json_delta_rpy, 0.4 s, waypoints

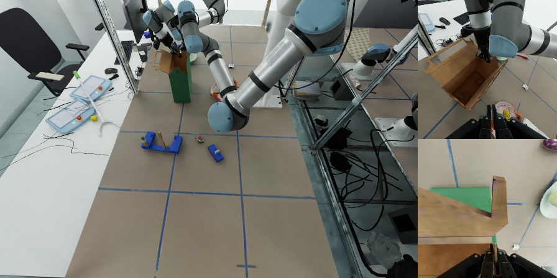R 630 -141 236, -52 -5 -85, 3 -100 4, 4. L 529 74 409, 8 -53 -85, -75 -59 30, 6. Camera 388 1115 996, 1 -56 -83, -100 -3 1

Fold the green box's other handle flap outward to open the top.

{"right": {"position": {"x": -0.1, "y": 0.3, "z": 0.2}, "grip": 0.00}, "left": {"position": {"x": 26.6, "y": -7.3, "z": 3.2}, "rotation": {"roll": 4.2, "pitch": 11.1, "yaw": 15.6}, "grip": 0.08}}
